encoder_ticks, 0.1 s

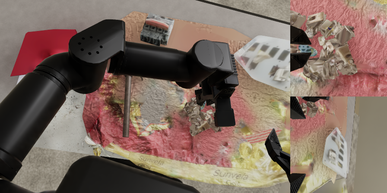R joints 20 -8 -30 -152 10 67 53, 380 -342 186, 80 20 -57, 25 -97 1, 103. L joints -77 0 -101 -66 -9 3 -72, 419 -118 32, -4 -4 -100, -42 91 -2, 17. Camera 150 -1 859, 24 10 -97, 37 -93 0
2279,1959,1710,317,2164,2814,2647,103,1176,2044,901,1302,1944,2087,1229,17

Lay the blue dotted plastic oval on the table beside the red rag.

2279,1959,1710,317,2164,2814,2647,103,1190,2044,916,1307,1930,2081,1221,46
